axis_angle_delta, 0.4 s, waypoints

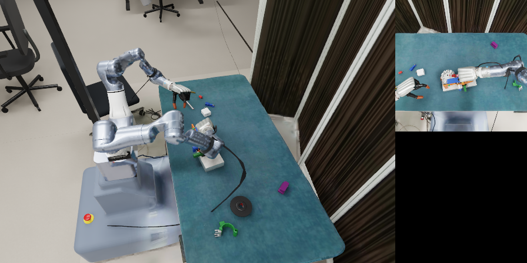R 417 -50 187, -7 -10 -99, -18 98 -8, 52, tips -24 91 116, -39 133 135, -34 77 77, -48 82 64, -65 80 58. L 313 197 208, -24 -79 -56, 65 -56 51, 65, tips -3 86 129, 11 139 149, 13 82 71, 32 78 72, 49 80 66. Camera 225 -829 1142, 12 65 -75, 98 -19 -1

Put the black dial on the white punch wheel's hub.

right position: 2.2 -3.6 2.4; rotation: 0.02 0.01 -1.00 12.5; gripper: 5.8; index: 0.0 0.0 0.0; middle: 0.0 0.0 0.0
left position: 0.0 0.0 0.0; gripper: 7.0; thumb: 0.0 0.1 -0.1
